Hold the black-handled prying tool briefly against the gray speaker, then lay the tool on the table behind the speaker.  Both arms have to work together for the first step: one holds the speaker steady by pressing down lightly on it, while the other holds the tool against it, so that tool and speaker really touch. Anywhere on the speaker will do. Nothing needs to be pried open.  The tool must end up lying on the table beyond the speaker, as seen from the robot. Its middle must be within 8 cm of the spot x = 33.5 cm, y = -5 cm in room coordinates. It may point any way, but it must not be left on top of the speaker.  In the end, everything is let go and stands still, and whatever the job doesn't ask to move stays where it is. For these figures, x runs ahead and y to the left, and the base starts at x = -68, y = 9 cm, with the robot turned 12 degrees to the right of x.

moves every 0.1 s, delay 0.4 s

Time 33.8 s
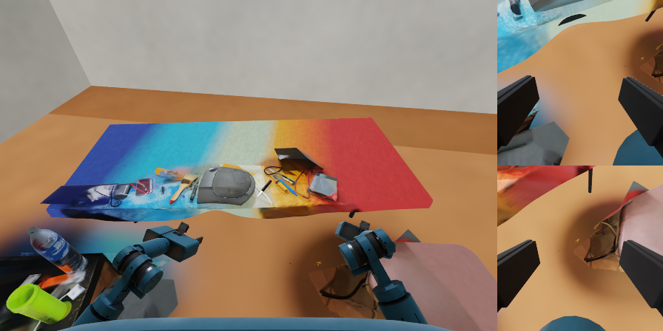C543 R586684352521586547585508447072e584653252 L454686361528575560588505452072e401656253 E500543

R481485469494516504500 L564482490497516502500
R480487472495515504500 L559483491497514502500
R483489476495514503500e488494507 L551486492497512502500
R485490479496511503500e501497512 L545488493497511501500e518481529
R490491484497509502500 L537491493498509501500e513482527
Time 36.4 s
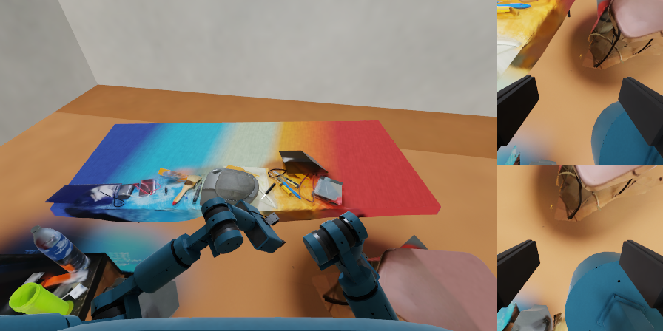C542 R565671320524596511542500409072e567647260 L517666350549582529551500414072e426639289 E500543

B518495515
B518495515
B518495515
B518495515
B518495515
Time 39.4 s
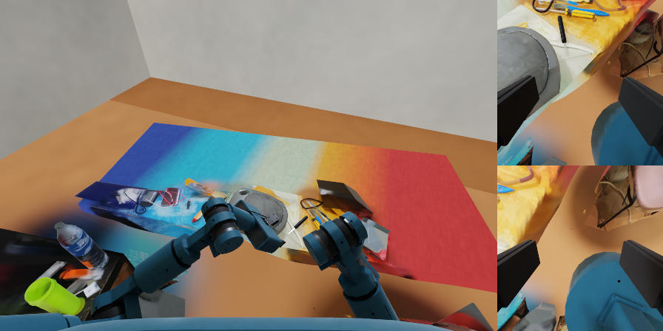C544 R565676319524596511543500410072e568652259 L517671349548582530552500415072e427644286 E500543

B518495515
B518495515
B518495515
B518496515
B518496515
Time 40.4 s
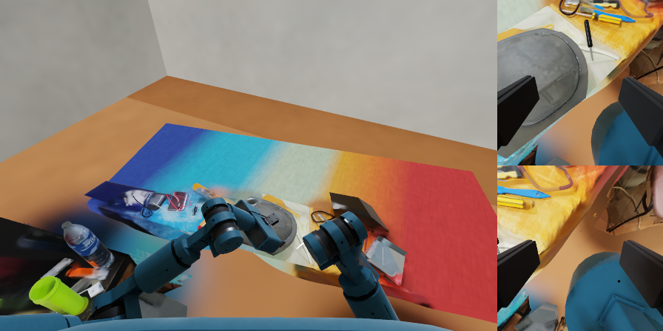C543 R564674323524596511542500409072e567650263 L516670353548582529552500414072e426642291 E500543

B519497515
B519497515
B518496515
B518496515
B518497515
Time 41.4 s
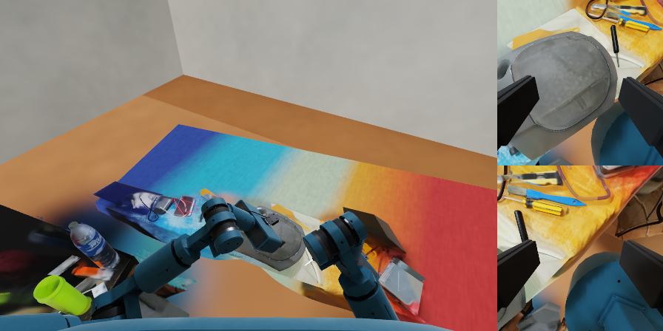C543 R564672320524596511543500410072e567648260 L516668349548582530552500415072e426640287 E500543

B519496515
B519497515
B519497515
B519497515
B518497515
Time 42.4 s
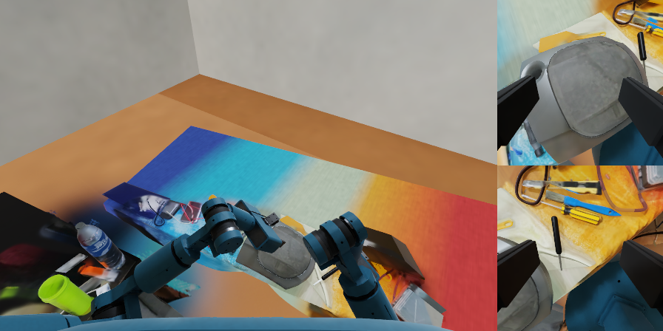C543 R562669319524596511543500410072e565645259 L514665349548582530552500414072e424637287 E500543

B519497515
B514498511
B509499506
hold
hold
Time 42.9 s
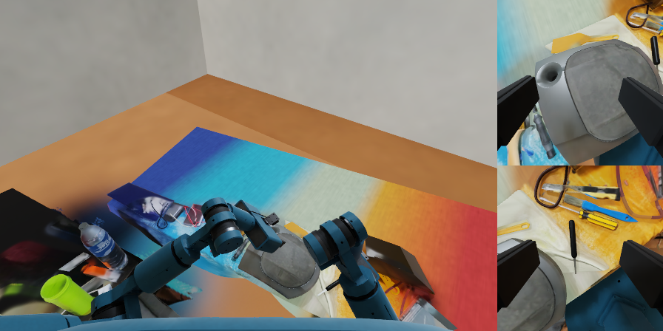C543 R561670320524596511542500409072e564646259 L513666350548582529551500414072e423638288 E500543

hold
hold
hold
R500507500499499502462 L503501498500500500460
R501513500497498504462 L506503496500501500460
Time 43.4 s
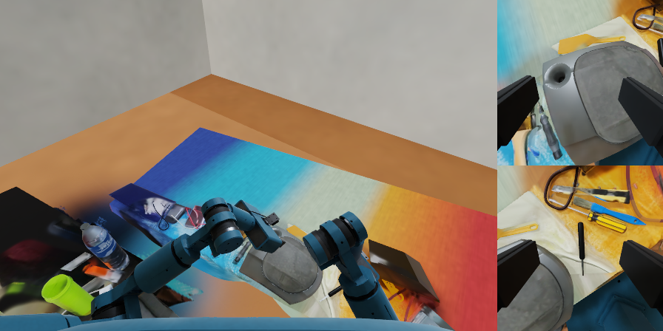C542 R562668319524596511540500408072e563644259 L515663351549582528549500413072e423636291 E500543

R502518499497498505475e521506500 L508506495500501500460
R502522499497498505491e527508499 L510506494500500500460
R504522499497497503500 L510506493500500500472
R503521499498498503500 L510506493500500500487
R502519498 L508505495
R501518499e521504498 L506503496
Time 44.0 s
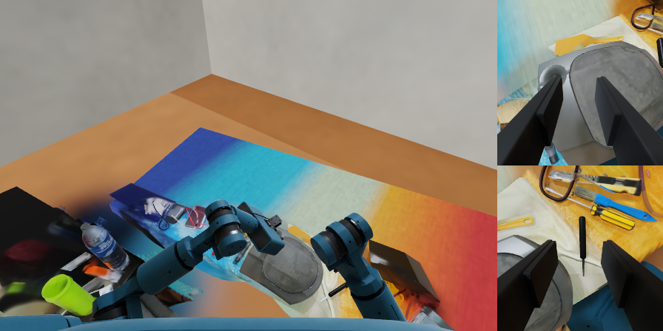C542 R562674320517598508542500409038e568646259 L517665349549582528548501412021e424636290 E500543

R500514499e523503502 L502502498
R504511500
R501506500
hold
hold
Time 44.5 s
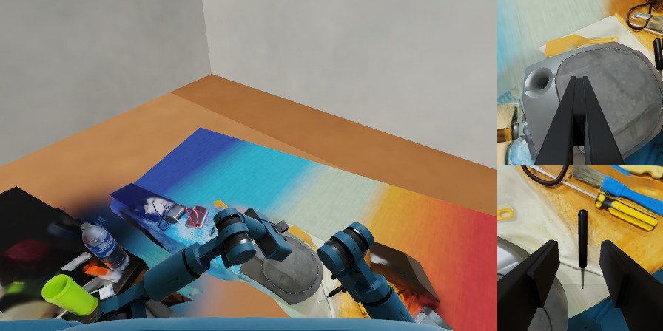C542 R562684319513599506544500410036e576648256 L521667347549582528548501412000e426636288 E500543

hold
R500508499
R500515498
R501517497
R500516497e516502498
R500511498e517501502
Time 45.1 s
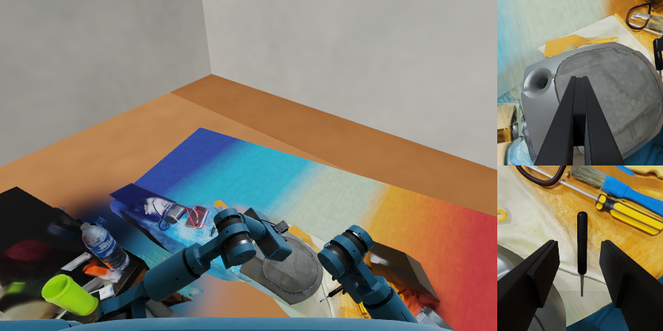C542 R562687319514599507544500410036e579649256 L521667346549582528548501412000e426636288 E500543

R503507500
R501504500500500500464
R500501500500500500464
R500500500500500500478
R500500500500500500489
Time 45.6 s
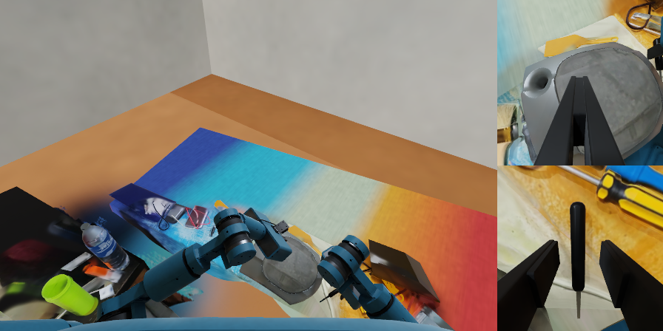C542 R562694318514599507544500410036e584650253 L521667346549582528548501412000e426636288 E500543

R500500500500500500489
R500500500500500500489
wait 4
R500486500 L500501500501500498500
R500473500 L500504499502500496500
R499468502501499500490 L499506498503500495500
R498467503501498499490 L499507497504500494500
R493469514504495494490e498491529 L499509496504500493500
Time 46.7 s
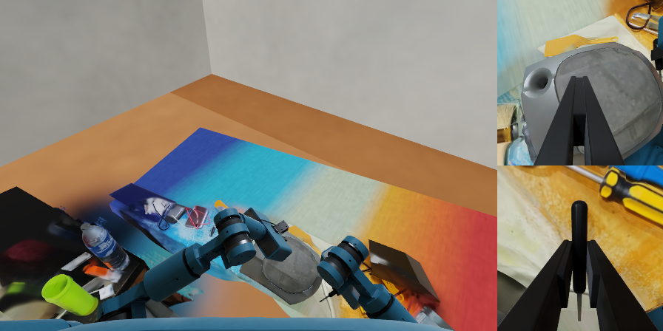C542 R563694318514599506544499410011e584649254 L522668346550582528548501413000e426637288 E500543

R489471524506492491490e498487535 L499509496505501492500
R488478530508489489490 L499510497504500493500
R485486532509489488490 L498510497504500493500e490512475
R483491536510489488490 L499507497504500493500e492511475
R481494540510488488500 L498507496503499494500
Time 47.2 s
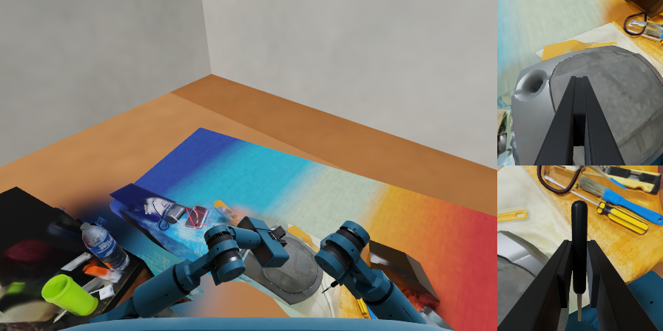C542 R561677322519598510549499413011e582646264 L522671346559574533548501412000e420643281 E500543

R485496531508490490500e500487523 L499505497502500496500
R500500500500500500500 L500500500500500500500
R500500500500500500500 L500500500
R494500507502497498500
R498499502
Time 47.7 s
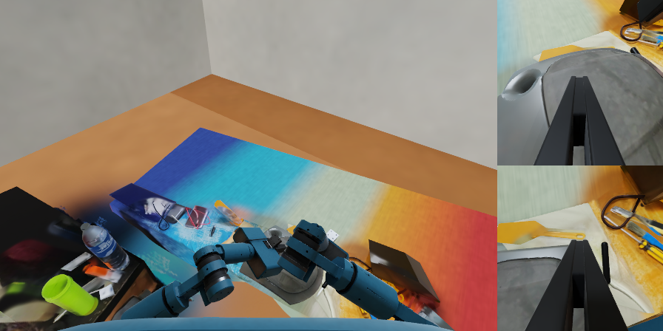C542 R552672340535588532567500425000e579640277 L521675344567564538548501413000e414648271 E500543

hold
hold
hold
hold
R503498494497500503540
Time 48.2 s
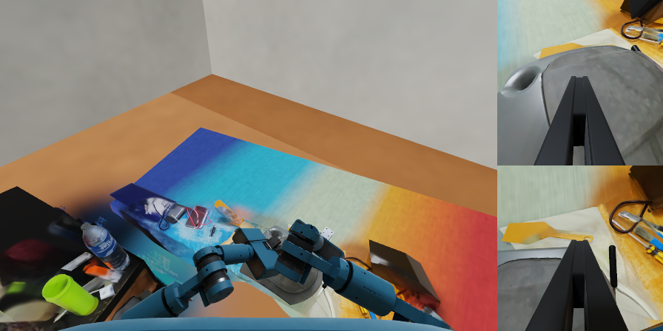C542 R551672341536587533568500427000e580639279 L521675344567564538548501413000e414648271 E500543

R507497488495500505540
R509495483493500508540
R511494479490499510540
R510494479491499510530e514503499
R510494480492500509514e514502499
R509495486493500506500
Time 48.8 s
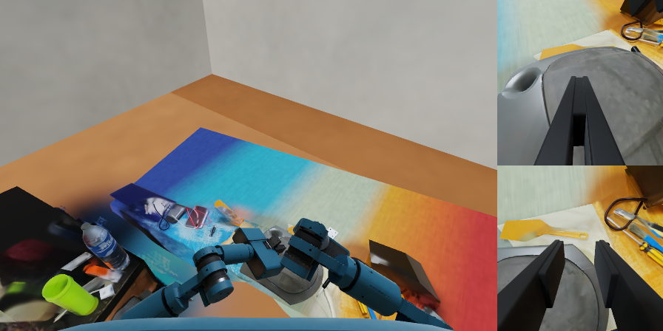C542 R553670338531590529568500427034e581639279 L521675344567564538548501413000e414648270 E500543

R506497491496500504500
R502499495498500503500
R501500499
hold
hold
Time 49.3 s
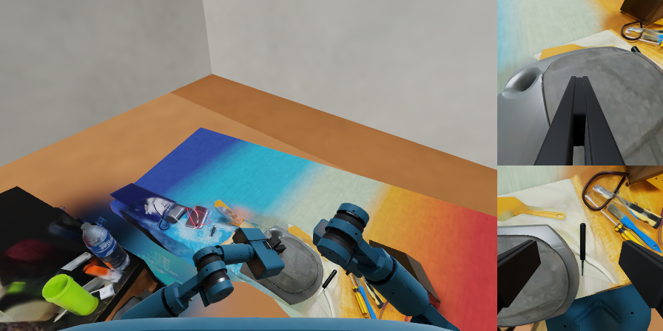C542 R558667328516598515569500428071e586641277 L521675344567564538548501413000e414648270 E500543

hold
R502507501499500500460
R504514502499500501460
R505519502498500502470
R506522501498500502485
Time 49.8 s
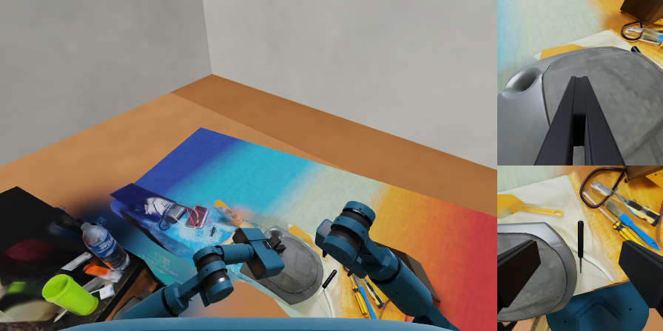C542 R558667327514598514569500428071e588642276 L521675344567564538548501413000e414648270 E500543

R506522501499500501494
R505522501498500501500
R503519500
R502517500
R501514499
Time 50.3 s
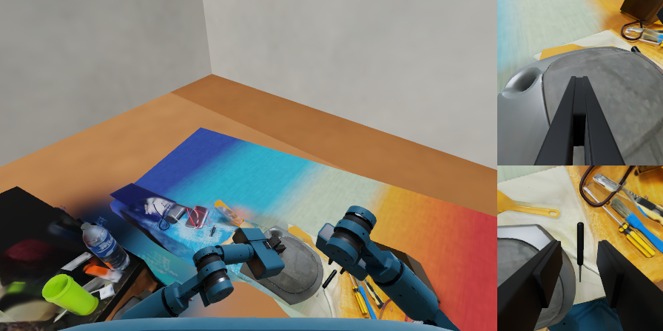C542 R560676328511599512569501428030e591643273 L521675344567564538548501413000e414648270 E500543

R501511499
R500506500
hold
hold
hold
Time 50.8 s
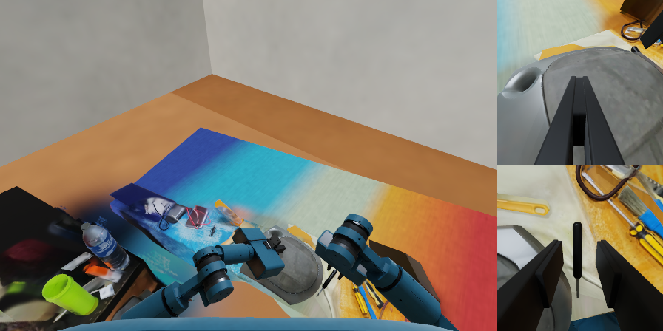C542 R561686328510599510569501428029e595645270 L521675344567564538548501413000e414648270 E500543

R501507500
R501515501
R502517500
R502516500
R501512500
R501507500
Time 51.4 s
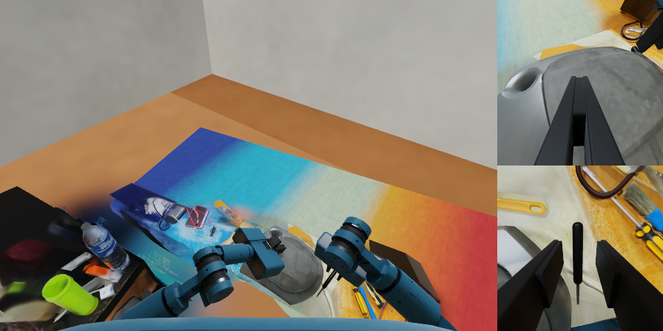C542 R561688329510599510569501428029e595645269 L521675344567564538548501413000e414648270 E500543

R500503500500501500471
R500501500500501500471
R500500500500500500484
R500500500500500500489
R500500500500500500489
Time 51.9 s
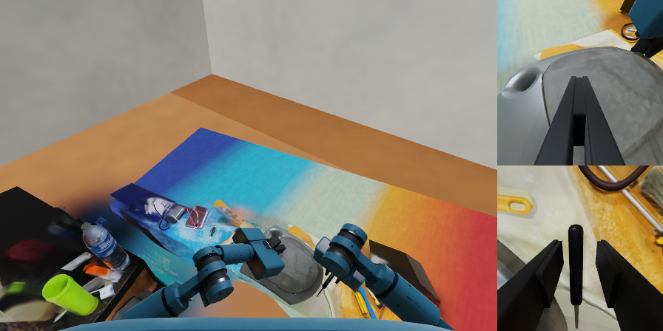C542 R561694329510599510569500428022e597646266 L521675344567564538548501413000e414648270 E500543

R500500500500500500489
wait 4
R500487500 L500500500500500499500
R500474500
R499468502501500499490
R498465502502500499490
R494466510506499496490 L500500500500500499500
R491467517509499492490
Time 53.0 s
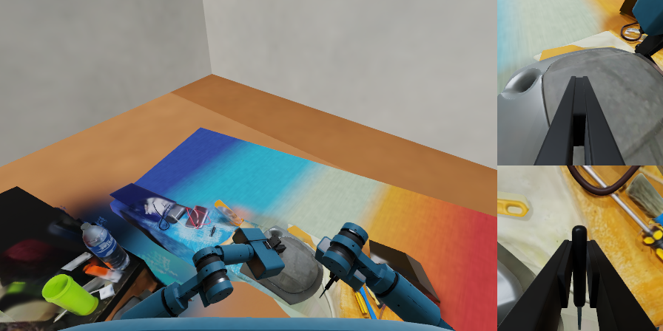C542 R562691328511599509569499428011e596645268 L521675344567564538548501413000e413648270 E500543

R489476520509499491490 L500501500501500499500e502502493
R488486522510499491490 Le502502492
R488491524511499489490
R486493527512499488490 L500500500500500499500
R488496522509500491490
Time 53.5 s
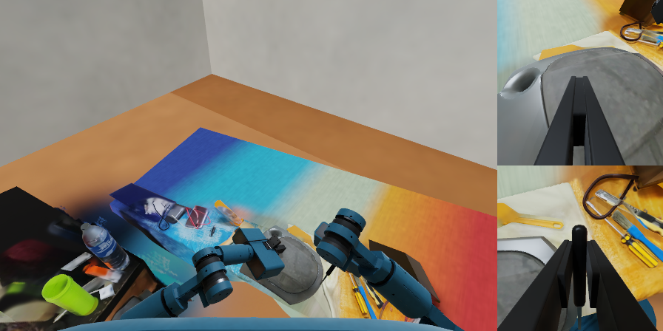C542 R560674333520596518569499428011e590642276 L521676344567563538548501412000e413648270 E500543

R492497515506500494490
R496498508504499497490
R499500502
Re502498504
Re502497504
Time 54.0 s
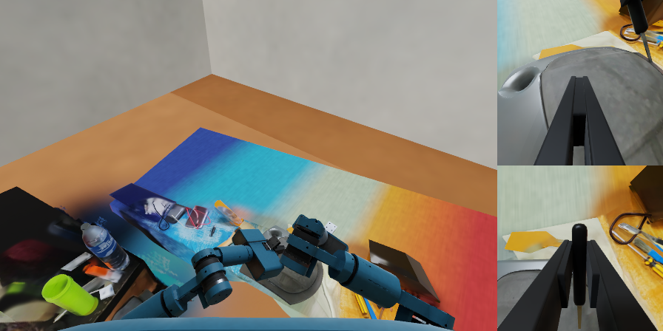C542 R554670346537586535570499429011e583637283 L521676344568563538548500413000e413649269 E500543

hold
hold
hold
R500503500 L500501500
R500506500 L500502500
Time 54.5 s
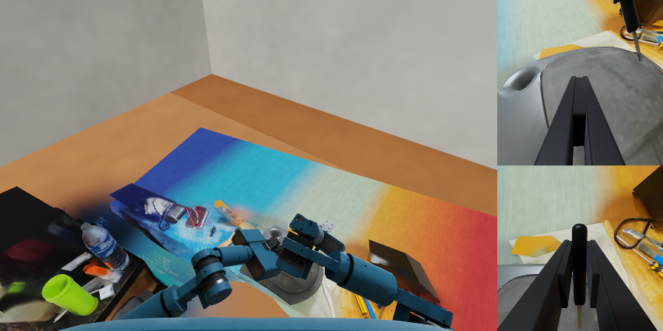C542 R553670347538584538570500429011e583636284 L521676344568563538549501413000e413649268 E500543

R500508500 L500502500
R500509500 L500503500
R500508499 L499503500
R500506499 L499502500
R500504500e505497506
R500503500e505496507
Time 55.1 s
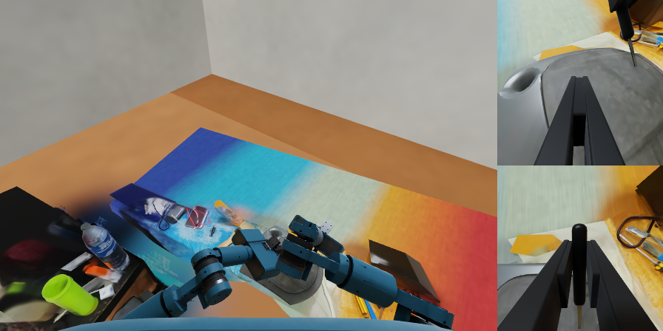C542 R553672347538584538571501429011e583637284 L521676344569562538549500413000e413649268 E500543

hold
R501501500
hold
R500501500
hold
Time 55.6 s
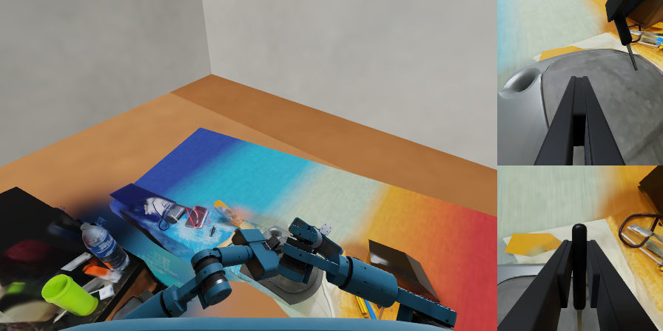C542 R553674347538584539571501429012e585636284 L521676344569562539549500413000e413649268 E500543

hold
Re503496506
R500501500e504496506
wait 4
R502492505499499501490 L500496500
R503483510498498501490 L500493500
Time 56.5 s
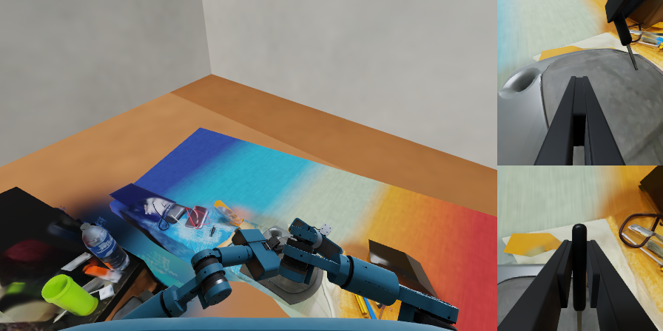C542 R553675347538584539571501429011e587635286 L521676344569562539549500413000e413649268 E500543

R505486520498496502490 L501490500
R507493527497494503490 L501488500
R514500542495492504490 L497487498500500500540
R517505555493489505490 L493487496499500501540
R519507556493490505490 L489487493498500502540
R518507554494491504490 L485486491498500503540
R517515547495492503490 L483487491498500504530
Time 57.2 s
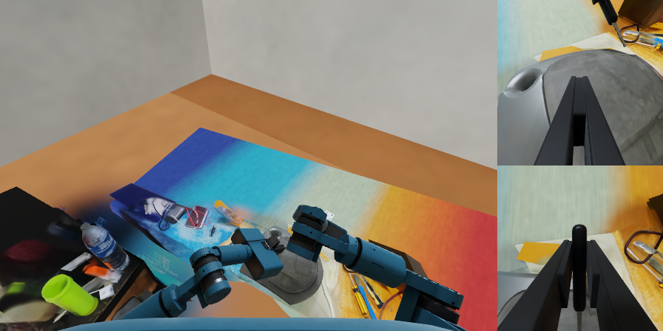C542 R556671357531588537577500436011e591631292 L521673343568563538549500413005e413649268 E500543

R514521541496494503490 L484488491498500504515
R513527533496495501490 L488491493e502501497
R511531529496495501490 L492493495499500501500e503501495
R506526517497498501490 L496498497
R503518507e487501499
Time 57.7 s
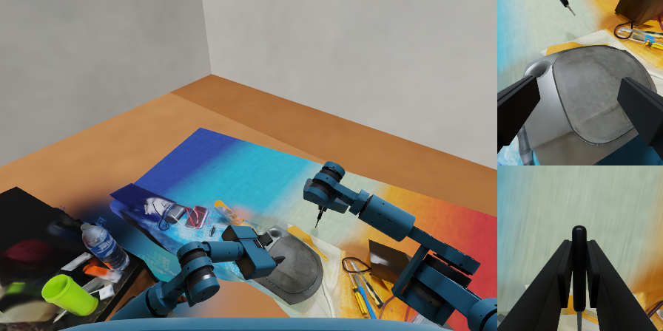C542 R565678385516594531588500452011e598619305 L513666339564568536549500413071e412649270 E500543

R500515502e490505496
R499513500
R500509499
R500506499
R500503500
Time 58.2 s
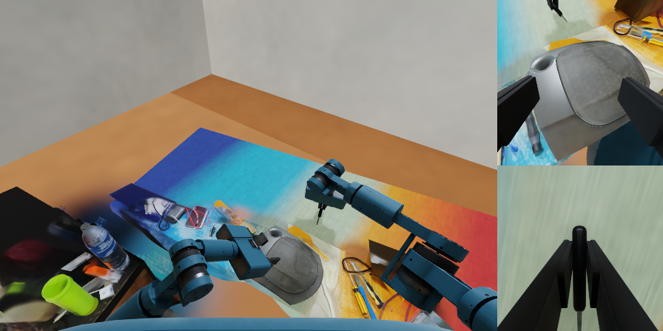C542 R568692396513595527590500457011e592615308 L510664338563570535549500413071e412649269 E500543

hold
hold
hold
R500500501500499500514
R500500500500499500512
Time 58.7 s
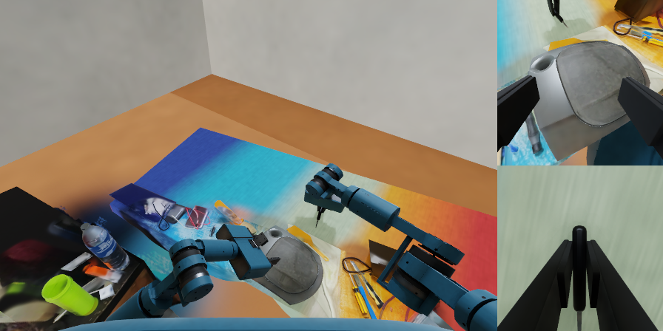C542 R568695395513596527590500456011e591616308 L510664338563570535549500413071e412649269 E500543

R500500500500500500506
hold
hold
hold
R500492500500500500516
R500485500500500500516
